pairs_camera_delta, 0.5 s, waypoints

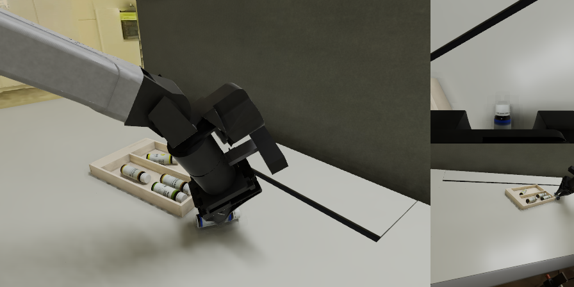R 2 124 504, 40 57 72, 29 66 -69, 25. Camera 349, -1 -90 -43

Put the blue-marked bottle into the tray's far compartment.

position x=-1 y=-1 z=+0 rotation rx=+0.3 ry=+0.4 rz=-0.1 grip=-15
